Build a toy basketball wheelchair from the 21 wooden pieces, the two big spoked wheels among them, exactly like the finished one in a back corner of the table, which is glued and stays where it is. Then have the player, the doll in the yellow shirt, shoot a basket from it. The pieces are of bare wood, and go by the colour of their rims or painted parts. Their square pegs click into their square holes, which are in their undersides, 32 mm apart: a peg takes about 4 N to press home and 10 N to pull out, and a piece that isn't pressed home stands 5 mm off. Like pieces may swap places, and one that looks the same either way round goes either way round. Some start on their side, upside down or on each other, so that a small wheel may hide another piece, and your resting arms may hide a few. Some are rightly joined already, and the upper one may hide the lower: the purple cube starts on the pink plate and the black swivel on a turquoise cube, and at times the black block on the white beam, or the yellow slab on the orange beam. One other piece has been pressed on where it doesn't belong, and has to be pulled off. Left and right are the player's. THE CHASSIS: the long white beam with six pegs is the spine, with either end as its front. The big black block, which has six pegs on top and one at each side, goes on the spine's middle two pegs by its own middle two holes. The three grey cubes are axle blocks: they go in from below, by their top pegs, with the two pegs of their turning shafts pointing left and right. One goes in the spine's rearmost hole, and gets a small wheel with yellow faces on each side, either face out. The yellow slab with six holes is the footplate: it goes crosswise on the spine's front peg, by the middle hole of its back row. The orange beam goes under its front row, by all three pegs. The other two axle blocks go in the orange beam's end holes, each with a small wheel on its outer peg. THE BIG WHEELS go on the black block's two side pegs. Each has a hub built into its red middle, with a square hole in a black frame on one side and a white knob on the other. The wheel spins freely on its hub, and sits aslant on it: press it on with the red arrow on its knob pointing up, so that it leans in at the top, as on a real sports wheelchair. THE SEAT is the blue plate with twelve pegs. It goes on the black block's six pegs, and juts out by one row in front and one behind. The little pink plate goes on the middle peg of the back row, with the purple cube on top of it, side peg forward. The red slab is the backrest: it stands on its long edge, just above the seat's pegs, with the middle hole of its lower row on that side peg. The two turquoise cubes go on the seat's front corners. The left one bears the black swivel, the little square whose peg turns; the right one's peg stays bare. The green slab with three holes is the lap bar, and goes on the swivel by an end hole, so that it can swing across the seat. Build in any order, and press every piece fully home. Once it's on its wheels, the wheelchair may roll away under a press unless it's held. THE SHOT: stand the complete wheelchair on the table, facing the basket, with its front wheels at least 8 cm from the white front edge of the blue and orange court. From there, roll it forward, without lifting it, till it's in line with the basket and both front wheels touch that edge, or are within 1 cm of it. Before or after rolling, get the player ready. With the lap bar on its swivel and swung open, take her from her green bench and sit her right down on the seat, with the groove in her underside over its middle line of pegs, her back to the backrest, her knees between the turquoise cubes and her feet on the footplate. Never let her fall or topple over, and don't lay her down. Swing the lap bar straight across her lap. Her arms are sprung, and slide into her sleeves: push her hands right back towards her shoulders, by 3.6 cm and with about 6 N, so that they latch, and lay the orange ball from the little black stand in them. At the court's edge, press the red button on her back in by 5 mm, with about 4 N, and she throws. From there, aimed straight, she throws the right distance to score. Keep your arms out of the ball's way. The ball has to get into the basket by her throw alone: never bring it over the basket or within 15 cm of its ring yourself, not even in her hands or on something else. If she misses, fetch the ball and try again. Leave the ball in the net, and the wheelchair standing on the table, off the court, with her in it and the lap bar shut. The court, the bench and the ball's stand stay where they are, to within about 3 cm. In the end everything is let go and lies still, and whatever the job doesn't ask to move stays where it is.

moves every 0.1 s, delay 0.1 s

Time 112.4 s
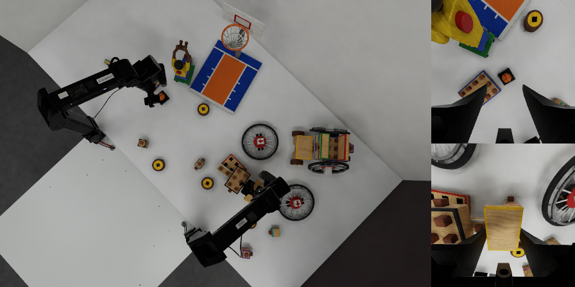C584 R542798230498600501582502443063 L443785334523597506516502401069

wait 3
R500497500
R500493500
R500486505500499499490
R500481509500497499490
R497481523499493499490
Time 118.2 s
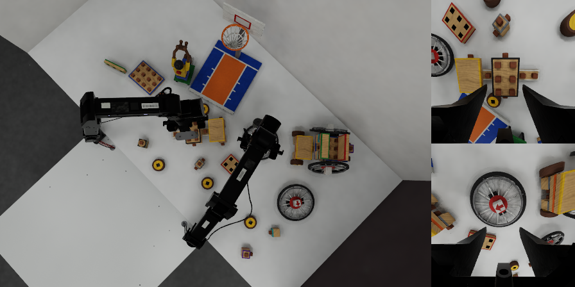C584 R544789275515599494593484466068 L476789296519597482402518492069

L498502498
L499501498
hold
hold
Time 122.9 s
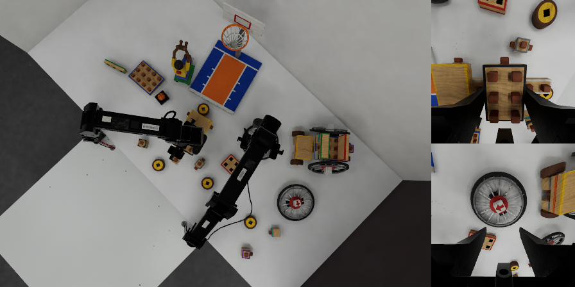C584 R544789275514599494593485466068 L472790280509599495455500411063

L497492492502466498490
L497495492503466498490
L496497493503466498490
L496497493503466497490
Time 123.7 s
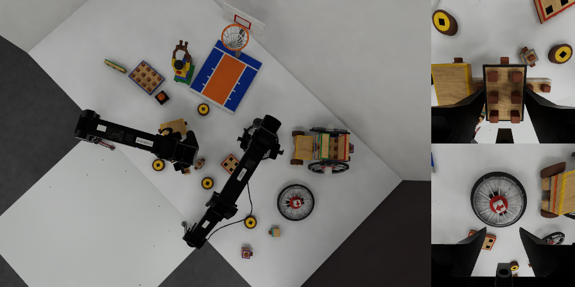C584 R544789275514599494593485466068 L466790271508599507541503409063

L497496496503467493490
L497497497503468492490
L499500499504476493490
L501503501504483494490
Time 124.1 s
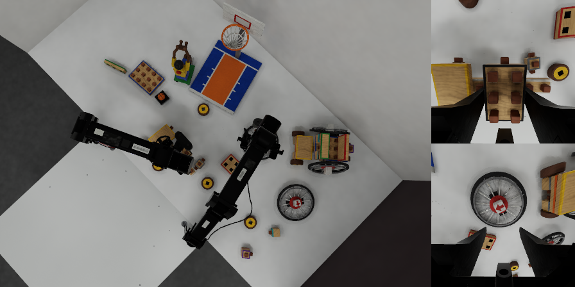C584 R544789275514599494593485466068 L464791268510599512571502430063

L503502504503491496490
L503501505503496497490
L503498505503499497490
L503497505503499498490
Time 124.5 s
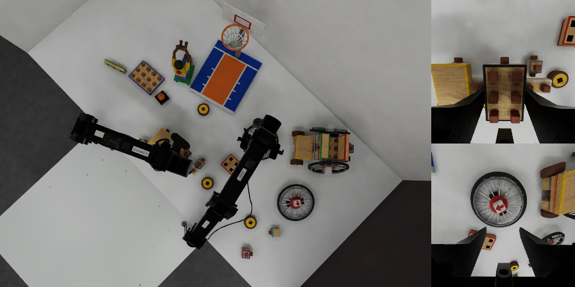C584 R544789275514599494593485466068 L464793267511599513577500436063

L503496505503499498490
L503495505503500498490
L503495505503500498490
L503495505503500498490
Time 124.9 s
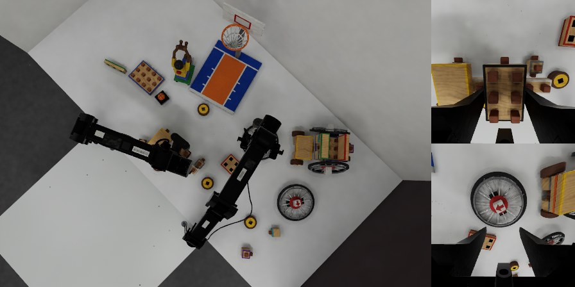C584 R544789275514599494593485466068 L464793268511599513577500436063

L502496504503500498490
L501497503
L501498501
hold
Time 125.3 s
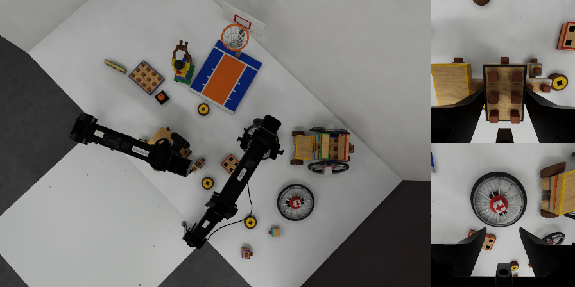C584 R544789275514599494593485466068 L465792269512598516577501436063

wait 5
L502501503
L504501505
L508502508
L510504510
L510504510
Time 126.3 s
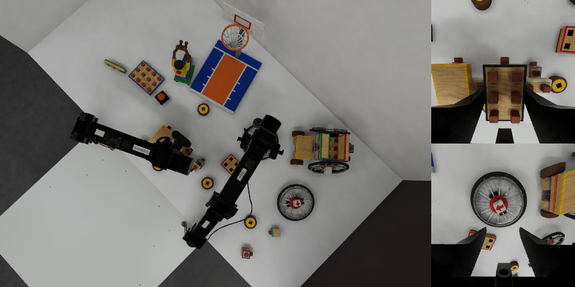C584 R544789275514599494593485466068 L467792271513598516577501436063

L509504509
L507503506
L505503504
L503503501
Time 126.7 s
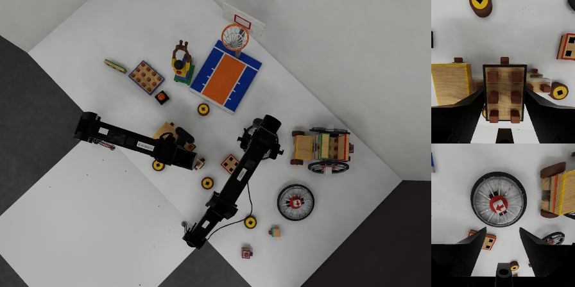C584 R544789275514599494593485466068 L469793274512598517577501436063

L502504500
L501504499
L501503499
L500503500
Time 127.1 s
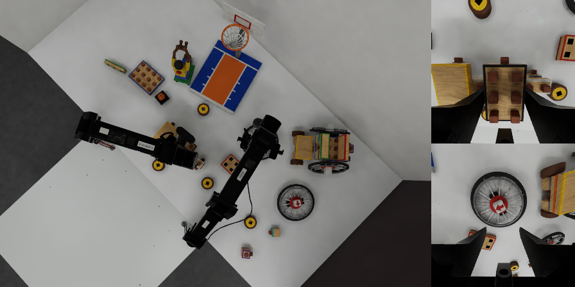C584 R544789275514599494593485466068 L470793274513598517577501436063

L500504500
L500504500
L500503500
L500502499
hold
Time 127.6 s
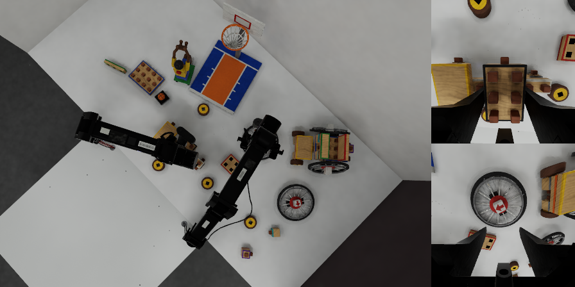C584 R544789275514599494593485466068 L470794274513598517577501436063

L500502499
L500502500
L500502500
L500503500
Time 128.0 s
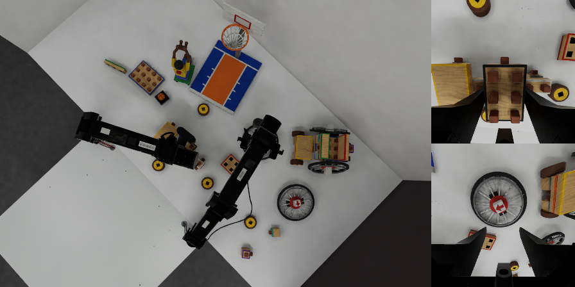C584 R544789275514599494593485466068 L470794274513598516577501436063

L500503500
L500503500
L500503500
L500503500
